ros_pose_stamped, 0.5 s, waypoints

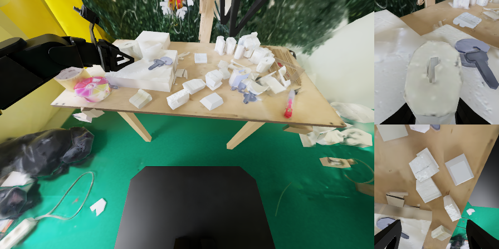R 528 -67 189, -2 11 -99, -99 -11 0, 65. L 623 241 69, 58 -71 -40, -77 -64 0, 37. Base. Camera 220 26 277, 50 0 -87, 0 -100 0
right_pose: {position: {x: 0.5276, y: -0.0669, z: 0.1891}, orientation: {x: -0.744, y: 0.666, z: 0.042, w: 0.035}}
right_gripper: {position: 0.0650}
left_pose: {position: {x: 0.6227, y: 0.2411, z: 0.0694}, orientation: {x: 0.758, y: -0.354, z: 0.495, w: 0.235}}
left_gripper: {position: 0.0374}
base: {forward: 0.0000, left: 0.0000, turn_left: 0.000}

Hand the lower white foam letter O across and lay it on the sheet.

right_pose: {position: {x: 0.5275, y: -0.0667, z: 0.1891}, orientation: {x: -0.745, y: 0.665, z: 0.042, w: 0.035}}
right_gripper: {position: 0.0662}
left_pose: {position: {x: 0.6235, y: 0.2432, z: 0.0633}, orientation: {x: 0.759, y: -0.355, z: 0.495, w: 0.229}}
left_gripper: {position: 0.0678}
